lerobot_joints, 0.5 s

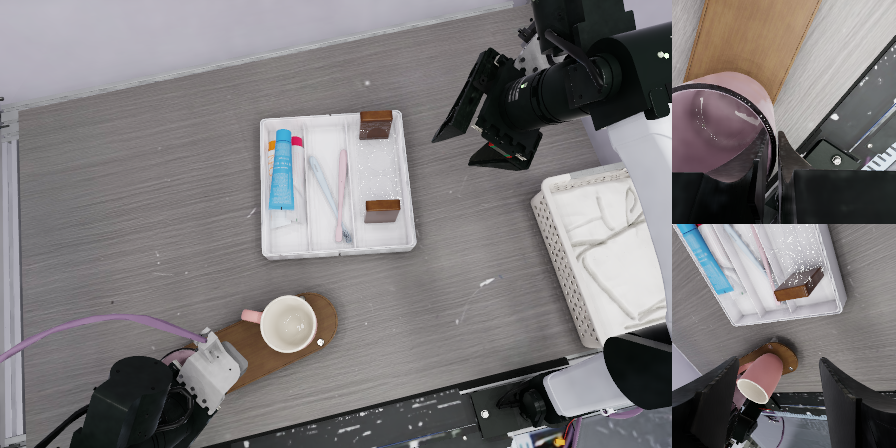R joints 2 103 116 -80 -14 42, 367 -223 259, 37 26 -89, -51 -75 -43, 57. L joints -37 48 46 -61 9 16, 129 186 128, 27 -40 -88, -82 -58 1, 8. Camera 151 -18 774, 27 -4 -96, -22 -97 -2
{"right_j1.pos": 2.2, "right_j2.pos": 102.7, "right_j3.pos": 115.7, "right_j4.pos": -80.4, "right_j5.pos": -14.0, "right_j6.pos": 41.8, "right_grip.pos": 64, "left_j1.pos": -36.6, "left_j2.pos": 48.2, "left_j3.pos": 46.2, "left_j4.pos": -60.8, "left_j5.pos": 9.1, "left_j6.pos": 15.7, "left_grip.pos": 9}

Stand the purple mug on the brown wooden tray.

{"right_j1.pos": 2.2, "right_j2.pos": 102.7, "right_j3.pos": 115.7, "right_j4.pos": -80.4, "right_j5.pos": -14.0, "right_j6.pos": 41.8, "right_grip.pos": 64, "left_j1.pos": -33.8, "left_j2.pos": 47.1, "left_j3.pos": 42.1, "left_j4.pos": -56.3, "left_j5.pos": 11.7, "left_j6.pos": 18.2, "left_grip.pos": 0}
